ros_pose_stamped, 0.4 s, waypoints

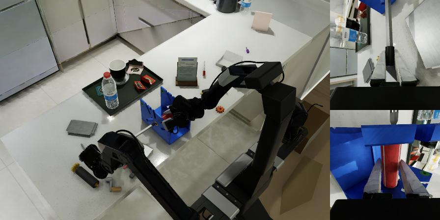R 414 24 71, 74 14 -66, 67 -3 74, 36. L 433 282 70, 47 -76 -46, -67 3 -74, 17. Camera -235 649 1148, 48 -45 -75, -69 -73 0
right_pose: {position: {x: 0.4141, y: 0.0239, z: 0.0713}, orientation: {x: 0.633, y: 0.656, z: 0.337, w: 0.236}}
right_gripper: {position: 0.0357}
left_pose: {position: {x: 0.4335, y: 0.2817, z: 0.0698}, orientation: {x: 0.462, y: -0.717, z: 0.521, w: 0.010}}
left_gripper: {position: 0.0170}

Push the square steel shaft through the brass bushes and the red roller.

right_pose: {position: {x: 0.4143, y: 0.0240, z: 0.0710}, orientation: {x: 0.630, y: 0.656, z: 0.340, w: 0.238}}
right_gripper: {position: 0.0221}
left_pose: {position: {x: 0.4297, y: 0.2849, z: 0.0704}, orientation: {x: 0.465, y: -0.720, z: 0.515, w: 0.031}}
left_gripper: {position: 0.0026}
